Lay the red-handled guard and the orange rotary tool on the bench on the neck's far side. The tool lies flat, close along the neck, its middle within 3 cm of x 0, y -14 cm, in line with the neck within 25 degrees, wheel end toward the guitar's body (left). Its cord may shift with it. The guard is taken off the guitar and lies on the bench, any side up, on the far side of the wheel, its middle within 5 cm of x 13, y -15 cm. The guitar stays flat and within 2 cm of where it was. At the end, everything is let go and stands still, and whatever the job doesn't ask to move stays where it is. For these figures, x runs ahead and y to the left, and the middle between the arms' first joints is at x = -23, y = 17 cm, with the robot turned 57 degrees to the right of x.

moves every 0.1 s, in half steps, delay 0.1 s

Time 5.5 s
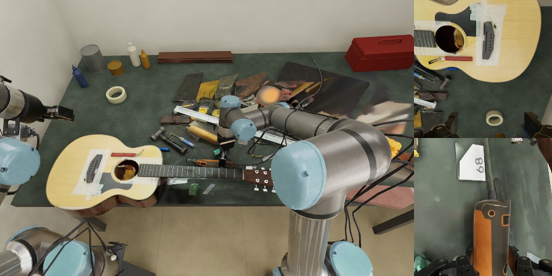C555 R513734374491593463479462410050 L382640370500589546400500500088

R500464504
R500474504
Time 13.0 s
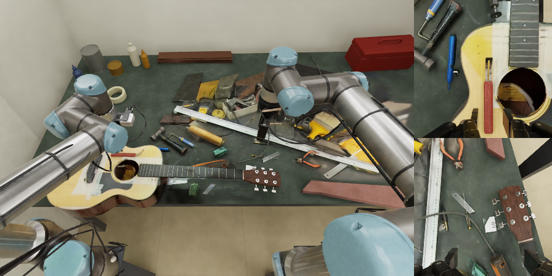C555 R548680380497600492468492406088 L410696378497600497497497400037

L492592495
L494586497
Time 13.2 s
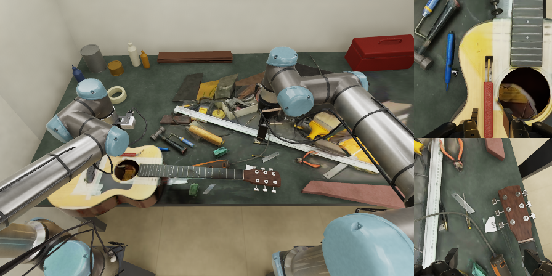C555 R548680380497600492468492406088 L409701378497600497498497400037

L496576498
L496558498
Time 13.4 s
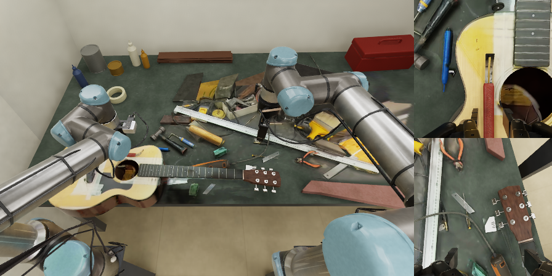C555 R548680380497600492468492406088 L409707378497600497498497400037

L498544500
L498528500
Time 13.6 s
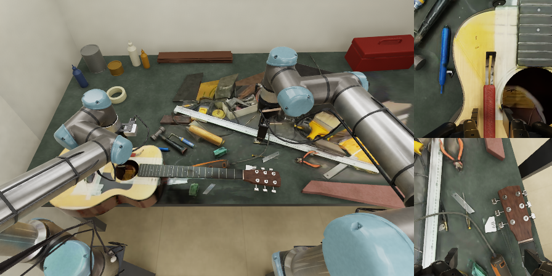C555 R548680380497600492468492406088 L409710378497600497498497400037

L498518500
L498510500
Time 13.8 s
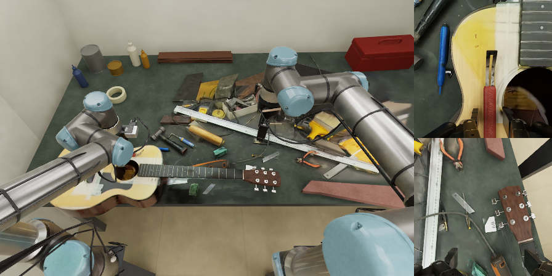C555 R547680380497600492468492406088 L409711378497600497498497400037

L498506500
L498504498500498500464
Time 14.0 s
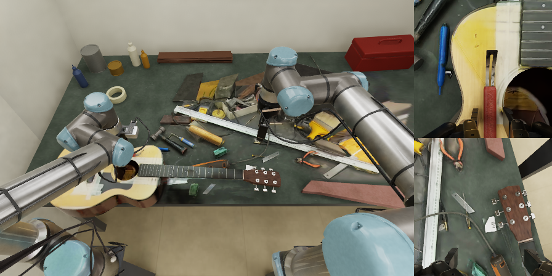C555 R547680380497600492468492406088 L409712378497600497498497400037

L498504498498498500464
L498504498498498500464
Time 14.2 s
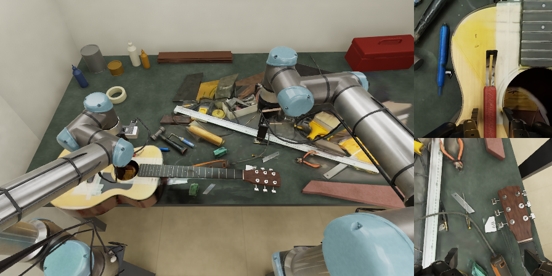C555 R547680380497600492468492406088 L409712378497600498498497400037

L498504498
L496502500500500500478
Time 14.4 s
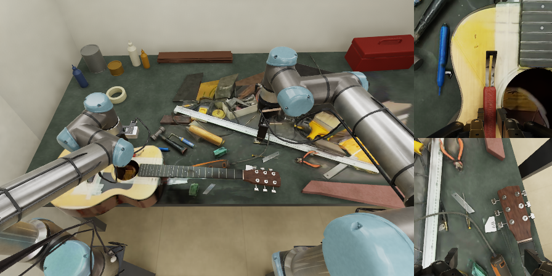C555 R547680380497600492468492406088 L409712378497600497498497400017

L496500498500500500483
L496492500500500500483
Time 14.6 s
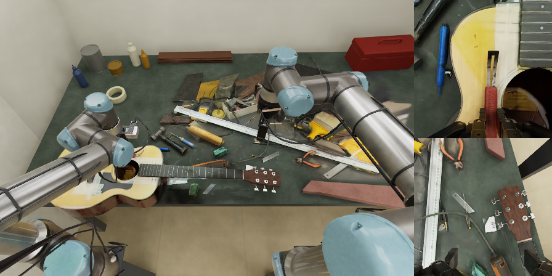C555 R547680380497600492468492406088 L409712378497600497498497400017

L496484500500500500483
L496466498
L496448500
L498444502
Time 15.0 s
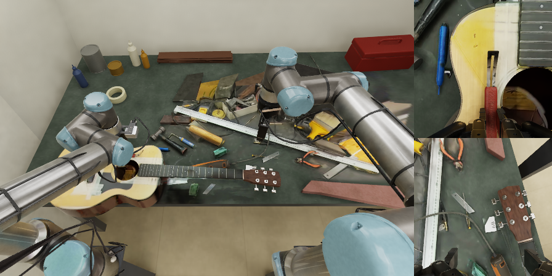C555 R547680380497600492468492406088 L409710377497600497498497400017

L498446502
L498460502
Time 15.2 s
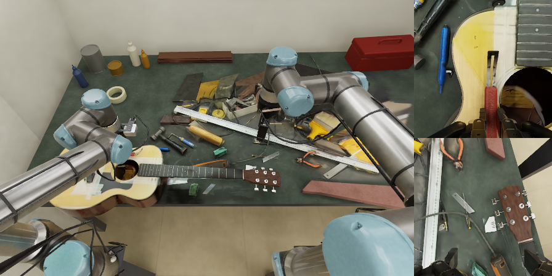C555 R547680380497600492468492406088 L409707377497600497498497400017

L498472502
L498482502
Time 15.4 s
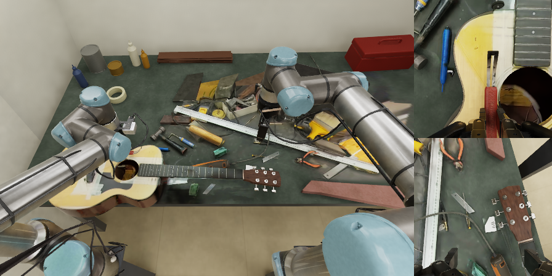C555 R547680380497600492468492406088 L409705377497600497498497400017

L498490502
L498494500
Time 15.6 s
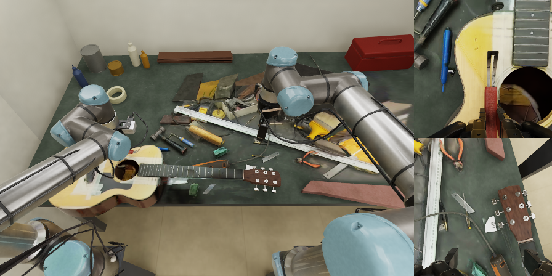C555 R547680380497600492468492406088 L409704377497600497498497400017

hold
hold
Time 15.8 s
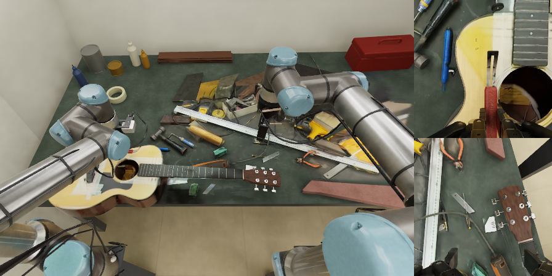C555 R547680380497600492468492406088 L409703377497600497498497400017

hold
hold
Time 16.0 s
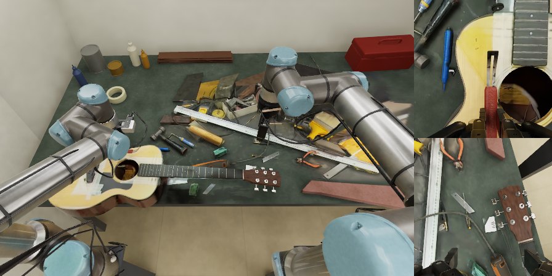C555 R547680380497600492468492406088 L409703378497600497498497400017

hold
L512502501500498500490
L522502502500496500490
L553500506500490500490
L583498509500486500490
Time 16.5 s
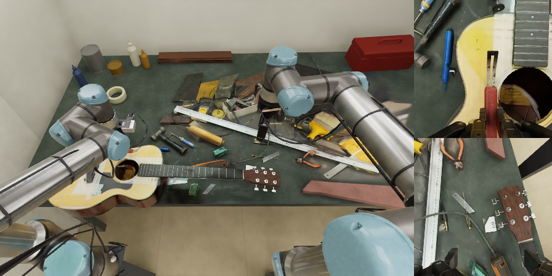C555 R547680380497600492468492406088 L410703377497600497500497400017

L624494516502480500490
L658490519502474498490
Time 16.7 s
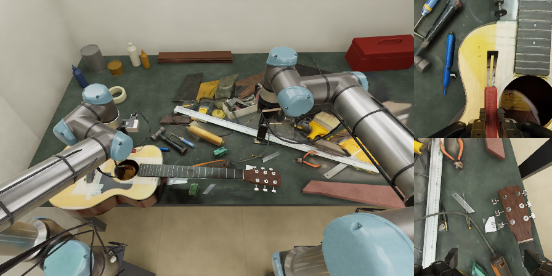C555 R547680380497600492468492406088 L415703378497600497503497400017

L685488523502470498490
L703488523502468498490
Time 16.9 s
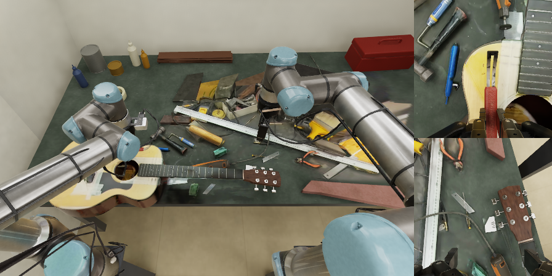C555 R547680380497600492468492406088 L425702380498600498509498400017

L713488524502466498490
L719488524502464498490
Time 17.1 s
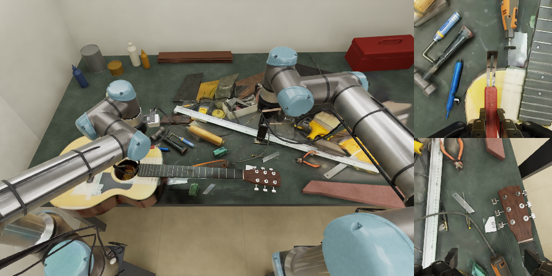C555 R547680380497600492468492406088 L437702381498600498515498401016

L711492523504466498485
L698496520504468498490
